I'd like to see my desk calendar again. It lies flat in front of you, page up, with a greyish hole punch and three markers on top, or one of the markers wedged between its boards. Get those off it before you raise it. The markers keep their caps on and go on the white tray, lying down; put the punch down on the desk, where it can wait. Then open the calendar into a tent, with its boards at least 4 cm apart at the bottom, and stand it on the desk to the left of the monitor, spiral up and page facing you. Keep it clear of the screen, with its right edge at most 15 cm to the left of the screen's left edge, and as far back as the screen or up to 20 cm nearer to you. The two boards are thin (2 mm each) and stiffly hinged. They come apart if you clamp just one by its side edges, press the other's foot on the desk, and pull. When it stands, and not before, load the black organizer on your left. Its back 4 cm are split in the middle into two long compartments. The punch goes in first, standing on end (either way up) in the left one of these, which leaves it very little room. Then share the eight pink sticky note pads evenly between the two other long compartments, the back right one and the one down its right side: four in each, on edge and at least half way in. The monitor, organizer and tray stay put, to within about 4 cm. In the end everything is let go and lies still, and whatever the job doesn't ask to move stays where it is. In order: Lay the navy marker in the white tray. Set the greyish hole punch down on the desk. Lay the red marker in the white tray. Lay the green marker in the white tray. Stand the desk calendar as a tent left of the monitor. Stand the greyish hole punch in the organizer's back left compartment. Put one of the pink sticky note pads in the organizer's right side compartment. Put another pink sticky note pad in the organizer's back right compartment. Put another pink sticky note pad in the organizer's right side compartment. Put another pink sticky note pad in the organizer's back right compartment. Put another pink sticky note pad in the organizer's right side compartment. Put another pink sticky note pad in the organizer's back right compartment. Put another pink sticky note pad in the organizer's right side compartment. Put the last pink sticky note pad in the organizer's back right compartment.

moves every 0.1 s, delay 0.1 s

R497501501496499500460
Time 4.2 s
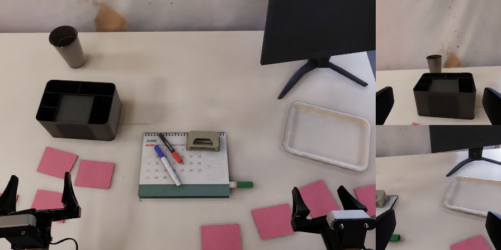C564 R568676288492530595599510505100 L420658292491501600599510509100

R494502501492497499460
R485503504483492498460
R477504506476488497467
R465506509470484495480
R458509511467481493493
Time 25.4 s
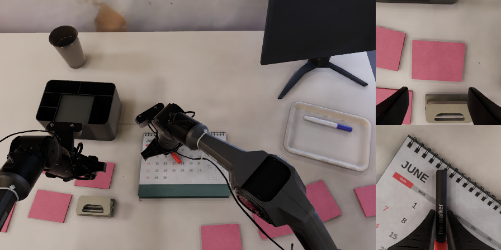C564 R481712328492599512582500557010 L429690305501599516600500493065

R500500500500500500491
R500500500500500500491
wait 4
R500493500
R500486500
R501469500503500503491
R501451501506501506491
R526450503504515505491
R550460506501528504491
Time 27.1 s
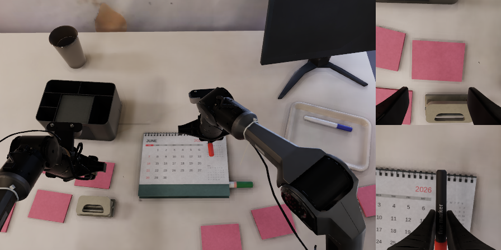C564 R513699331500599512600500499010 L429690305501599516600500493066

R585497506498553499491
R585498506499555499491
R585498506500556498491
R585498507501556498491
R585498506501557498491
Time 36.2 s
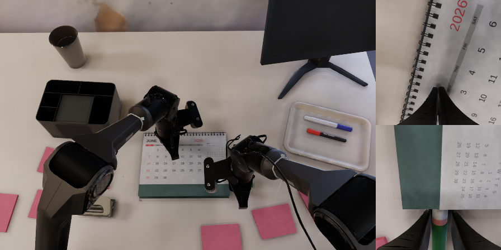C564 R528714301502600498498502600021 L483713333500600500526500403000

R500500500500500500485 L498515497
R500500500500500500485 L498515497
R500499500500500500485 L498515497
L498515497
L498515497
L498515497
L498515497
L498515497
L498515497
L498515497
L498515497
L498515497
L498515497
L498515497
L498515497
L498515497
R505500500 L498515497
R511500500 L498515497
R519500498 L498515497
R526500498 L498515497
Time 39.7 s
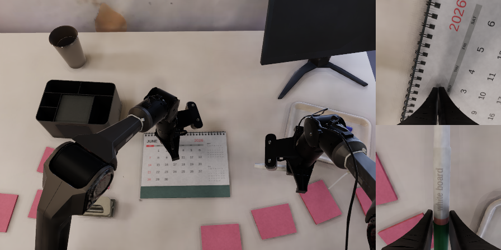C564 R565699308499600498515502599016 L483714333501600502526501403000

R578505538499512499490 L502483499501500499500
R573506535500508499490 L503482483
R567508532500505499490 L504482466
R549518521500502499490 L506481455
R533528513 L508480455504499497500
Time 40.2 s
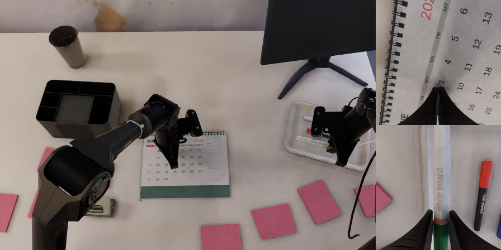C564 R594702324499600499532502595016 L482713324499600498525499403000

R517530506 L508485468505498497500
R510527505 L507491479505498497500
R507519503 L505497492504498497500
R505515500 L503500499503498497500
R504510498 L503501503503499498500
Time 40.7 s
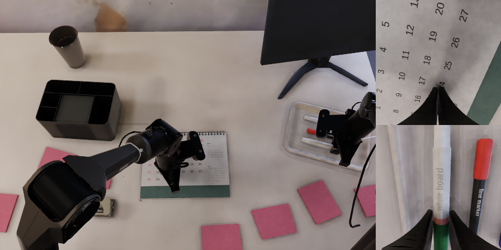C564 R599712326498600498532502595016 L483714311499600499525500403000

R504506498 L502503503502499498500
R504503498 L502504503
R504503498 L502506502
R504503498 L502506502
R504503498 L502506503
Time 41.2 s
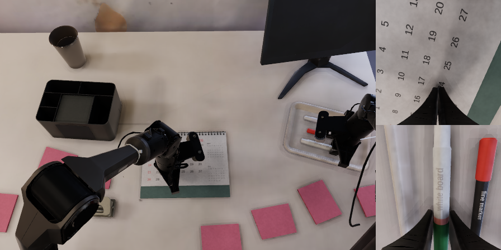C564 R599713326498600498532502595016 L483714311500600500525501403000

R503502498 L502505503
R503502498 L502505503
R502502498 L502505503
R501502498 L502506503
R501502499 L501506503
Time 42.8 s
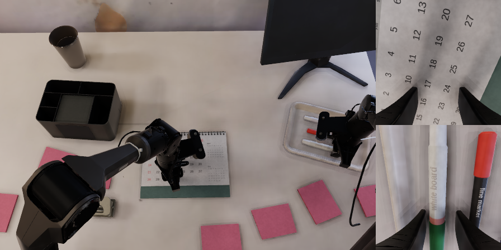C564 R601714326500600499531501595031 L485713314501600502523501403052

R499486499 L526465557503512485507
R492473496499500500500 L521472545503511488500
R486459496499500499500 L515478531502508491500
R463462491500499495500 L508483515501504494500
R442472485500498493500 L505486507500502496500
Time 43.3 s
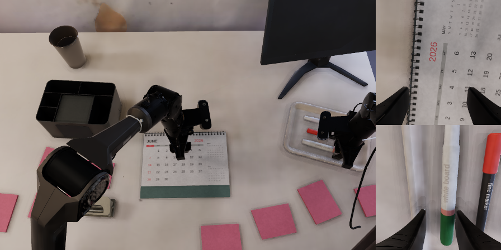C564 R598708323500600495532505595031 L493706332515599503509502400065

R427485478500496491500 L503487504500500497500
R422491474501494490500 L502487503
R422492475505491490500 L501486503
R421492477509489491500 L501486503
R421492479512488494500 L501487503
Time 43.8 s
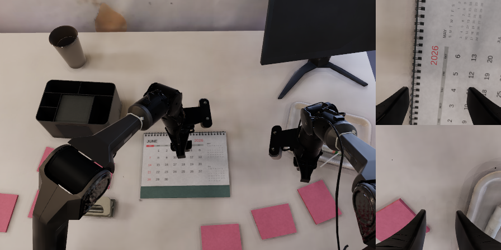C564 R569705312516598493522504598031 L493706332517599502508501400065

R419493479514487496500 L502490502
R418493478516487499500 L501492501
R417493477517488501500 L501495501
R416493477517489505500 L500497500
R416493477517491508500 L500499500
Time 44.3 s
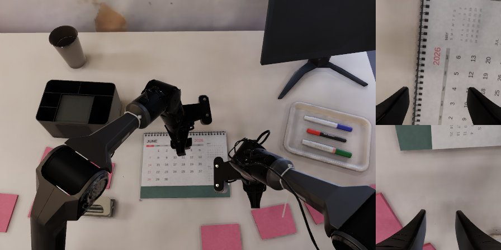C564 R540705302524597511502489599031 L494703333518598503509501400065

R414493477516494512500
R413493477515496514500
R420493479513498515500
R428493480510500516500
R447492486507501513500
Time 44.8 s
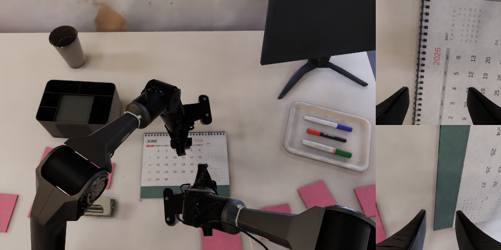C564 R508705291513594532493468595031 L494703333518598503509501400065

R460492490505501511500
R475491495503501508500
R483491498502501506500
R487491500501500505500
R488491500501500504500
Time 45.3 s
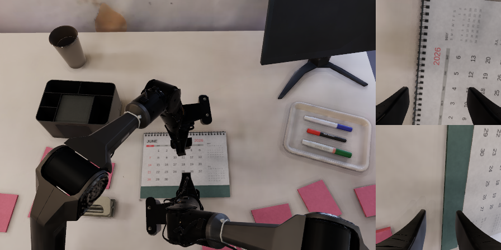C564 R496706288506592538497462592031 L494703333518598503509501400065

R489491499501500504500
R489491499501500504500
R492493499501500504500
R495495500
R497496500
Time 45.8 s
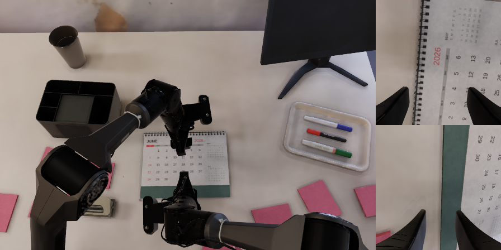C564 R494705288504592539499461592031 L494703333518598503509501400065

R498497500
R498498500
hold
hold
hold
R499504501500500500478 L500506502498500501500
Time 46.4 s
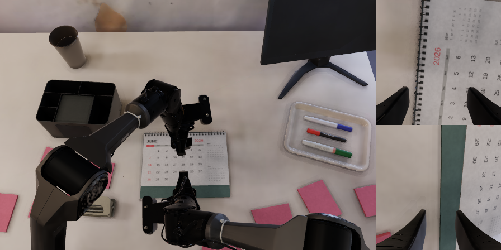C564 R493704288502592539499461592031 L494703333518598503509501400065

R498509502500500500478 L500512504495501501500
R496517505500500499489 L500523506492501502500
R495526506 L499533507489502503500
R496526505 L499532504490501503500
R498523505 L498526501493501502500
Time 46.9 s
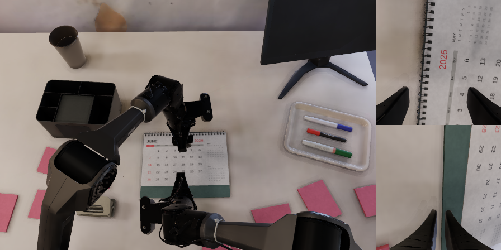C564 R491708289501592540498460592008 L494708336517599496508494400065

R500517505 L499519499496501501500
R502515504 L500515499
R503513504 L500511499
R504513503 L500508500
R506511503 L500507500
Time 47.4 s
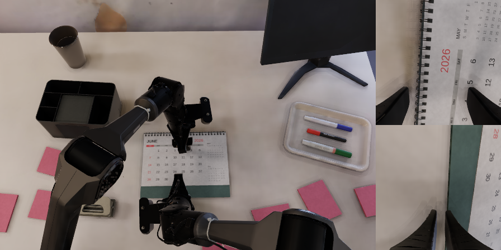C564 R490713290500592540498460592008 L494713336515598491507490401065

R506509502 L500506500
R507507503 L500507497
R508507505 L500507493499500501500
R509507507 L500507486497500501500
R509507509 L500507480497501501500
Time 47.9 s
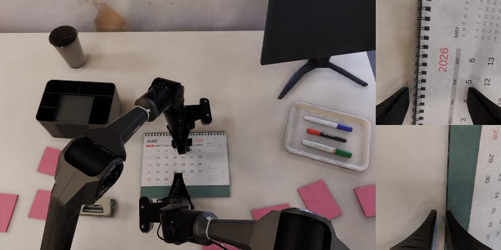C564 R490714291500592540499460592008 L494714335515598491508489401065

R508507508 L500507479496501502500
R508507507500500497500 L501507480496501502500
R507507505500500497500 L501507485497501501500
R506507503499500497500 L501507487497501501500
R506507503499500497500 L501507487497501502500
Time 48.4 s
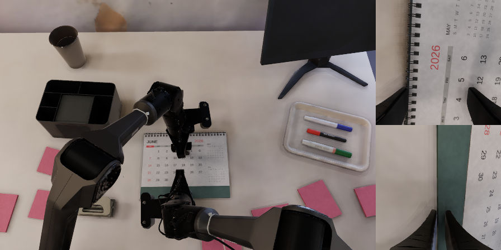C564 R490714293500591540500460591008 L493714332515598491508490401065

R506507503499500497500 L501506487496501502500
R506507503 L501506487496501502500
R506507503 L501506487496501502500
R506506503 L501506488496501502500
R506506503 L501506488497501502500
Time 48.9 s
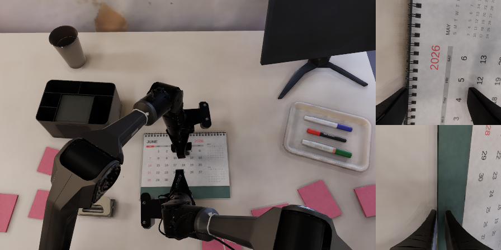C564 R490714293500592540499460592008 L493714332515598491508490401065

R506506503 L501505489497501502500
R506506503 L501505490497501501500
R506506503 L501505490496501501500
R506506503 L500505490496501501500
R506506503 L500504490496501501500
R506506503 L500504491496501501500
R506506503 L501504491496501501500
R506506503 L501504490496501501500
R506506503 L500504490496501501500
R506506503 L500504491496501501500
R506506503 L500504491496501501500
R506506503 L500504490496501501500
R504504506 L500502489496500505500
R502502508500501498500 L500500487496499508500
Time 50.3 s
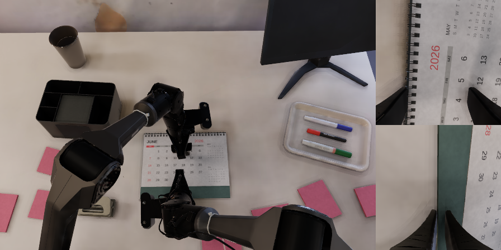C564 R490714293500592540499460592008 L493714332515599492508491401066

R502502508 L500497487496499508500
R503502508 L499494487496500506500
R503502508502501499500 L499490486496501503500
R503502508504501499500 L499486486496501501500
R504502508506501499500 L499481485497500501500
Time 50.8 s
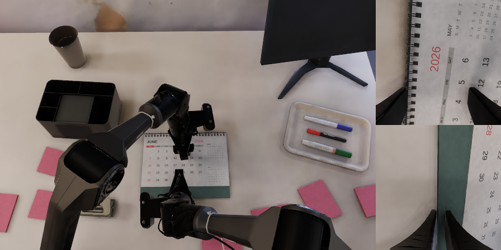C564 R490714292501592539499461592008 L493714332509599494509494401066

R504502508507501499500 L499478484498500502500
R505502508508501498500 L499476483499501502500
R506502509508500498500 L499476482
R507501509508500498500 L498476481499502502500
R507501510509500498500 L497476479500501503500
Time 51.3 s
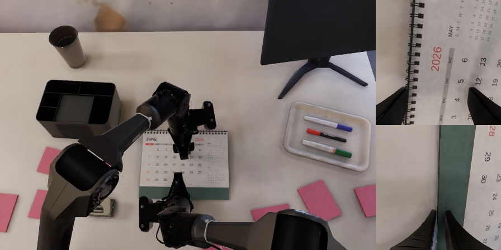C564 R489714292501589546500454589008 L494707331509600499509498400066

R507501509509501498500 L496477478501501503500
R508501509509501498500 L497479478501501503500
R509501509508501497500 L498481478501501503500
R509501508508502497500 L497483478502501502500
R510501508506502497500 L497484477502501502500
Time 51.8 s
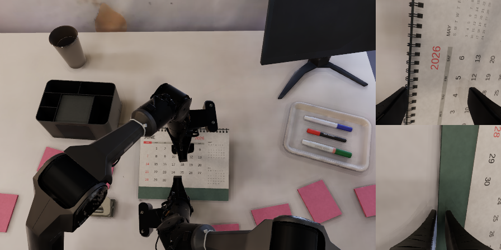C564 R489714292499584554499446584008 L494697328508599508506507400066

R510501508504502497500 L497484478502501502500
R510501507503502497500 L497485477501501502500
R510501507502502497500 L497486477500501502500
R511501507502502497500 L497487476500501502500
R511501506502501497500 L497487475500501502500
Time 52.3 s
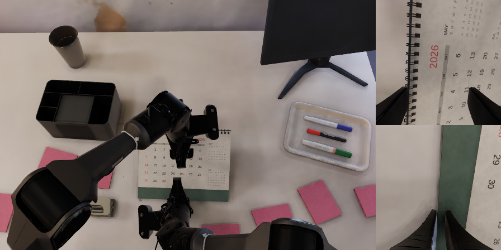C564 R489713291499583556499444583008 L494690324508598516504516401067

R511502506502501498500 L497488474500500502500
R511502505501502498500 L498489475500499502500
R511502505501502498500 L498491475
R511503505501502497500 L498493475498498502500
R511503506501502497500 L497496477498498502500
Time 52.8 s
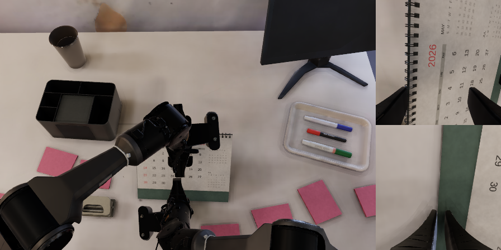C564 R489713291498583556498444583007 L493682317508597523502523403067

R511503506501502497500 L498498480498498502500
R511503506501502498500 L498502484496499502500
R511503507501503497500 L498504488495499502500
R511504507501503497500 L498505490495499501500
R511503507501502497500 L498506490495499501500
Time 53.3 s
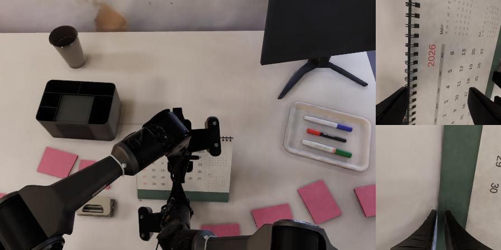C564 R489713291498583556498444583007 L493680314507597525503525403067

R511503507501503497500 L498506490495499501500
R511503507501503498500 L498506490495499501500
R511503507501502497500 L498506490495499501500
R511504507501503497500 L498506490495499501500
R511503507501503497500 L498506490495499501500
R511503507501503497500 L498506490495499502500
R511503507501503497500 L498506490495499501500
R511503507501502497500 L498506490495499501500
R511503507501503497500 L498506490495499502500
R511504507501503497500 L495506487495503501500
R511503507501503497500 L493506483496506501500
R511503507501503497500 L493503480497505501500
R511503507501503497500 L495500479497502501500
R511504507501503498500 L495500477497500501500
R511504507501503498500 L495501477498499502500
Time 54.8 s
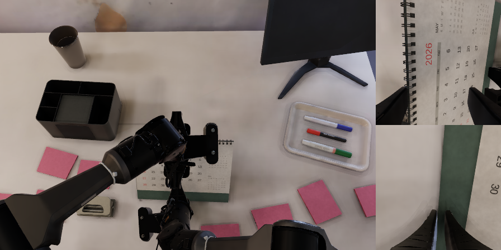C564 R489713290498583556498443582007 L492677310510596527497527404067

R511504508501503500500 L495501477498498502500
R511504508501503503500 L495502478498498503500
R511504508501502507500 L495503478497498503500
R512504509501503511500 L495503479497498503500
R512504510501503512500 L495504479497498502500
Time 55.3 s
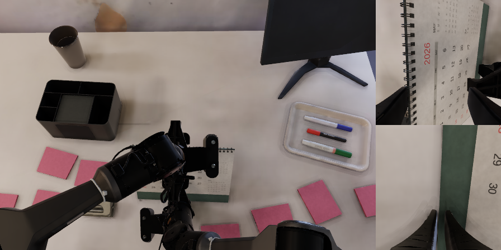C564 R488713290492582556501443582007 L492674303510595530497531405067

R512504510501504511500 L495505480497497502500
R512503511502504508500 L495506483497497502500
R513502512502505505500 L495507486497497503500
R515496508502504503500 L495509490497498503500
R516491503502504501500 L495510493496498503500
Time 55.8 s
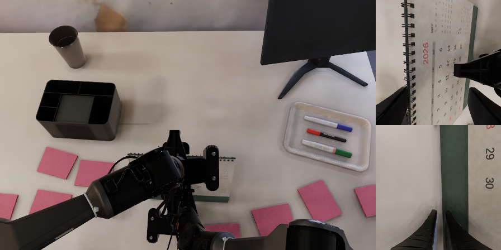C564 R488713289478580555509445583007 L492671297510594532497532405067

R525485494500506502500 L495510495496498502500
R531479484498508504500 L495510495496497502500
R545484476492515508500 L495510495496497502500
R558493471486521511500 L495510494497497502500
R567497473481526512500 L495510492497497502500
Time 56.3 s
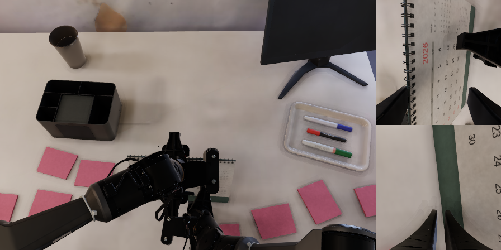C564 R497709286479581555517448584007 L492671296510594532497532405067

R569498475478528512500 L494510491497497503500
R564496480478529513500 L494510488497497503500
R560496483479527513500 L494509486498497503500
R548495488482525511500 L493510483498497503500
R537494491483524510500 L493510482498497503500
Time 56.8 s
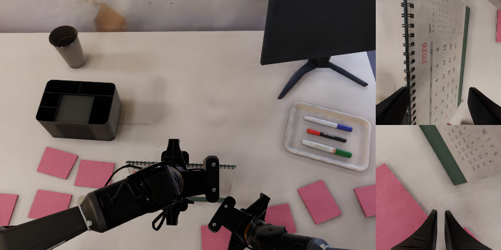C564 R528707277484591537560479577007 L492670292510594533497534406067

R524492495482523508500 L493511485498497503500
R519492497479522506500 L493511489497496503500
R510491498475521508500 L494512494497496503500
R502488500473520512500 L494512498497496503500
R495487502472519519500 L494513498497497503500
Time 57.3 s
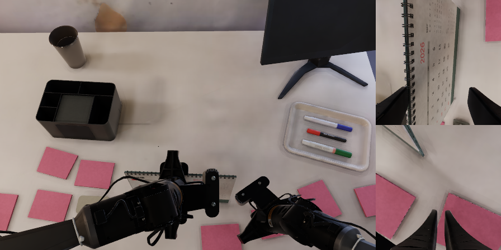C564 R538704277484597519583503556007 L491670287510593534497535406067

R492487503471519524500 L494513497497497503500
R489487505474520530500 L493513494498496503500
R486486507477520534500 L493513491498496504500
R483487512480518531500 L493514489498496503500
R480487517481516528500 L492514489498496503500
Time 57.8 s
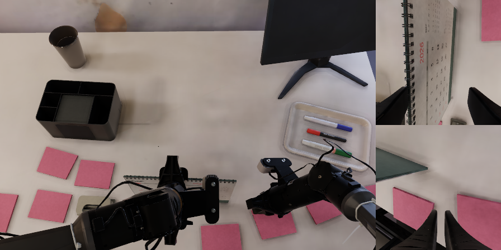C564 R537700282451587493586550513007 L491670284510593535497535407067

R481490518485510519500 L492514491498496503500
R482491517489504512500 L493514494497496503500
R487493509494500506500 L493514496497496504500
R491494502496500504500 L493514498498496504500
R493495497498500503500 L493514499498496504500
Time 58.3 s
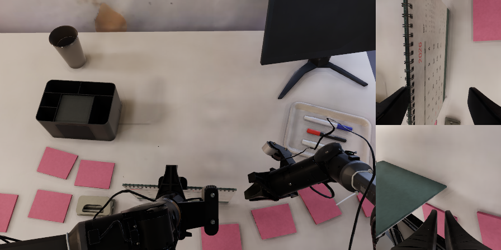C564 R533699290434574487575566494007 L491670279511593535497536407067

R493495496498499503500 L493514502498496503500
R493495496498499503500 L493514503497496503500
R493495496498499503500 L493514504497496503500
R495496497 L494514504498496503500
R497497498 L494514504498496503500
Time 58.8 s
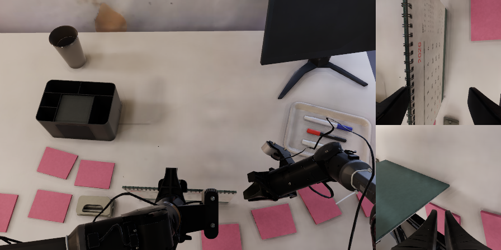C564 R532698289433573486574567493007 L491670278511593535496536407067

R498499499 L494514503497496503500
L493514504497496503500
L493514504498496503500
L494514504498496503500
L494514504497496504500
L494514504497496504500
L494514504497496504500
R497501501498500499540 L492514506498496503500
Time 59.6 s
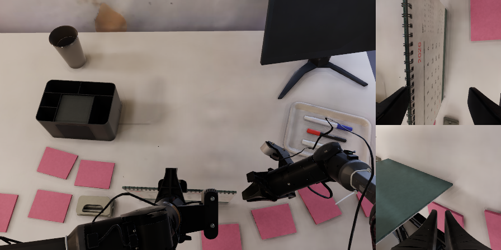C564 R531697289432572486573568493007 L491670278511593535496536407067

R495502502496500499540 L491516507499495502500
R490504504492501498540 L492516508498495503500
R487505504490501498540 L492515508498495503500
R484506504488501497540 L492515509498495504500
R484506504488501497529 L492515509497495504500
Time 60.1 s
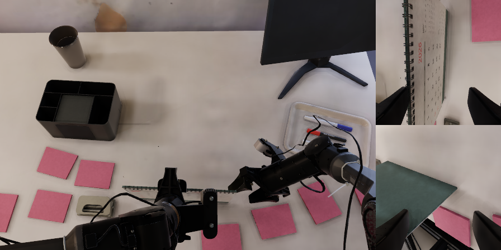C564 R527699290433572480574566486077 L491670279512593536497536407067

R482506503489502496513 L492515508497495504500
R482506502490501496500 L492514508497496504500
R479504500491500496500 L491514507497495504500
R476503500493500496500 L492514506497495504500
R477501498495500497500 L493515505497495503500
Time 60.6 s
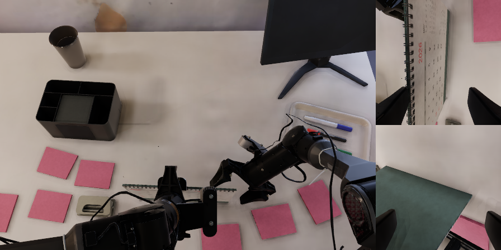C564 R519701292436571471577559476098 L491670279513592536496537407067

R479500499496500497500 L494515505497496503500
R484499500497501499500 L496515505497496503500
R487498502 L497516504497497502500
R491498502500501501500 L499515504497497501500
R490497502 L500515504497497501500
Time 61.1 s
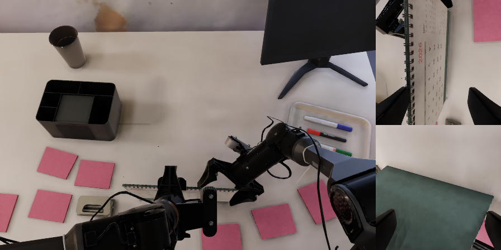C564 R512701291438571467579556473098 L491670279513592536497537407067

R489496502501500503500 L501516503497498501500
R487495502501500503500 L502516503497498500500
R487496502501500503500 L501516503497498501500
R488496502501500503500 L501515503497498501500
R488496504502501503500 L502515503497498501500
R488496507503501503500 L502515503497498501500
R488496511504501503500 L501515504497497501500
R488496514506501503500 L501515504497497501500
R488495516507501503500 L502515503497498501500
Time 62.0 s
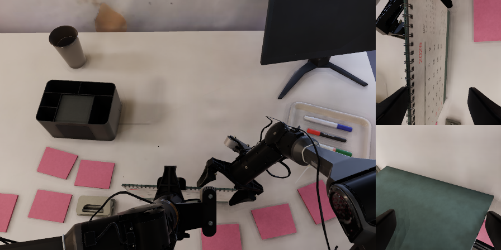C564 R512700292439571467579555473099 L491670280513592536497537407067

R489495517507502503500 L502515503497498500500
R488494518508502503500 L502515503497498501500
R488493520509502503500 L502515503497498501500
R488493522509502503500 L502515502497498500500
R488492523510502503500 L502515502497498500500
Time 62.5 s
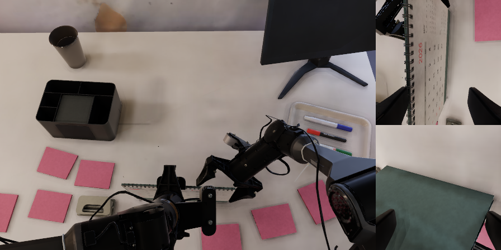C564 R512700293439572468579556475099 L490670280512592536497537407067

R488491523510502504500 L503515502496498500500
R489492522509502504500 L503515502496498500500
R489492520509502503500 L503515502496498501500
R490492519508502503500 L504515501496498501500
R499493516508501503500 L504515501497499500500
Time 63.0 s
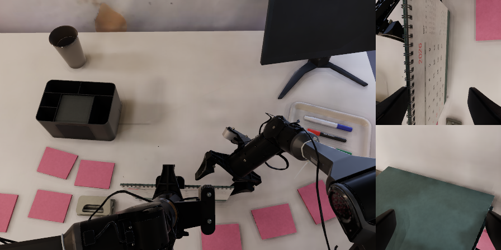C564 R511699297439574472579558479099 L490670280512592536497537407067

R507493515508501502500 L504515501496499500500
R524495514507503501500 L502515501496498501500
R540496511506505499500 L500514502497498502500
R544504502496516494500 L498514502497497502500
R541510492486525490500 L497514503497496503500
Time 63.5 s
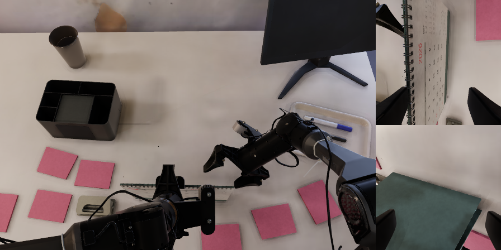C564 R518697301436574479577560478099 L490670280512592536498537407067

R531515487476537488500 L496513503497496503500
R526517488472545487500 L494513504497496503500
R522518488470549487500 L494513504497496503500
R519518489471550487500 L495513504497496503500
R510515490476542490500 L495514503497496503500
